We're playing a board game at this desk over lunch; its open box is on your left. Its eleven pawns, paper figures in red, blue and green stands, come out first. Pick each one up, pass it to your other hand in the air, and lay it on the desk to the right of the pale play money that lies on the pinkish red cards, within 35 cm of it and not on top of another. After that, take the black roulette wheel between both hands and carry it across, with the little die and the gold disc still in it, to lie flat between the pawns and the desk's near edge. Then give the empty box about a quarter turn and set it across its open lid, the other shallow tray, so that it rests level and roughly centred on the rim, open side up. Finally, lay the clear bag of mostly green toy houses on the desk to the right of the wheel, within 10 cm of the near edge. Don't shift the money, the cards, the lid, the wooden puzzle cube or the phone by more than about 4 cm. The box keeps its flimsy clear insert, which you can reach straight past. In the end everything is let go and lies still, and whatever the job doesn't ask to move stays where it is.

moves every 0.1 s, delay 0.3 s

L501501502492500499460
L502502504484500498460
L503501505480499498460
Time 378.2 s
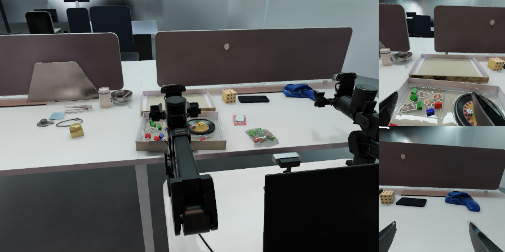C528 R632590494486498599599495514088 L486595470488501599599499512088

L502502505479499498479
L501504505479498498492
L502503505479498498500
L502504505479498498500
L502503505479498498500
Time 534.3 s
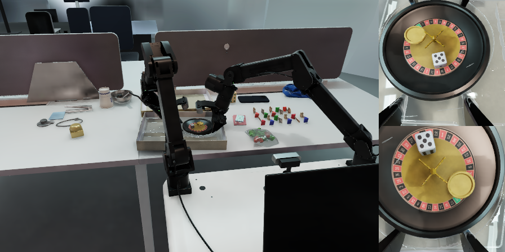C528 R523635497473596500497499600064 L493634495568574502503500400063

R486499500501499506500 L510497497498500496500
R486493500501499506507 L509492497499500496500
R486487499501499506500 L509488497499500496500
R487473499500499506500 L510475497498500496500
R486460499501499506500 L509463497499500496500
R487458499501499506500 L509460497499500496500
R487462498501499506500 L510463496498500496500
R487473497500499505500 L510472496498500495500
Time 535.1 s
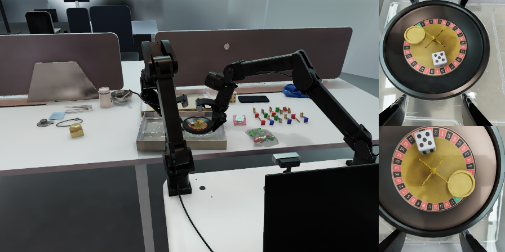C528 R523629498474596499497500600063 L493628496567574502503500400062

R487481497500499505500 L510478496498500495500
R487489497500499505500 L510486496498500496500
R486493497501499506500 L510490496499500496500
R486495498501499506500 L509492497499500496500
R486495499501499506500 L510493497499500496500
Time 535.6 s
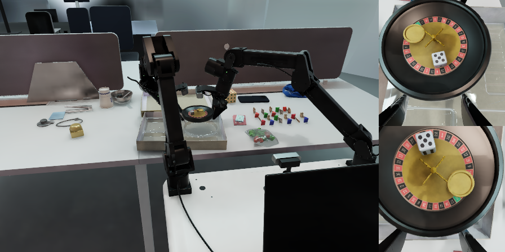C528 R523618498474597499497500600062 L493619496568574502503500400062

R486493499501499507500 L510493498499500496500
R486493499501499507500 L509493498499500496500
R486494499501500506500 L509494498499500496500
R486492499501499507500 L509494498499500496500
R486492499501499507500 L509494498499500496500
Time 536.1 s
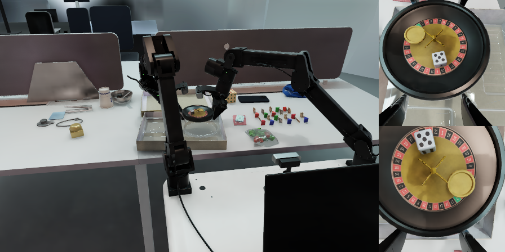C528 R523619497475597499497501600062 L493618495567574502503499400061

R495490499501499507500 L518492498500500496500
R505488499501499507500 L528490497500500496500
R516486500502499507500 L539489498500501496500
R521485501502499508500 L544489500500500495500
R513486502502499508500 L536491500500499495500
R513487502502499508500 L536491500501499495500
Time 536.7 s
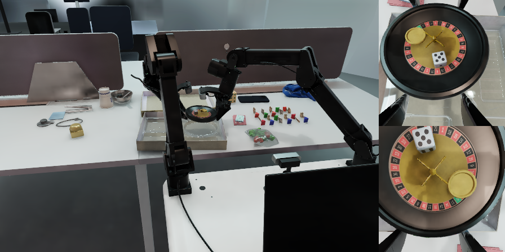C528 R530619496476597498497502600062 L500617494567574500502499400061

R518488502502499508500 L540491499501499496500
R519488502502499507500 L541491499501500495500
R519489502502498507500 L540491500501500495500
R521490502502498507500 L542492499500500495500
R520490502502498507500 L541491499500500495500
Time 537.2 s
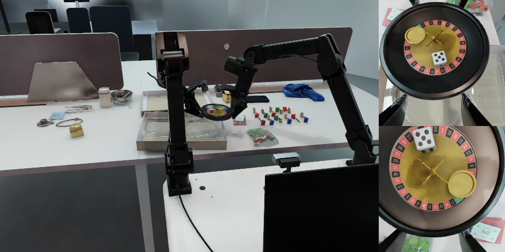C528 R545616496475597498498502600062 L515615494567574501502500400061

R520491502502499507500 L541492499501500495500
R522492501502499507500 L542493499501500496500
R520492502502498507500 L540493499501501496500
R520493502502498507500 L540493500501500496500
R522494502502498507500 L542494499501500496500
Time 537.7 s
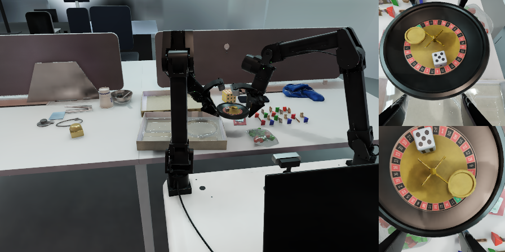C528 R561615495475597498498502600062 L531614493567574500502499400061

R520494502502498506500 L540493499502501496500
R521494501502498507500 L540493499502501496500
R524496500502499507500 L543494499501501496500
R522496501502499506500 L541495500501501496500
R522497502502498505500 L541496500502501496500
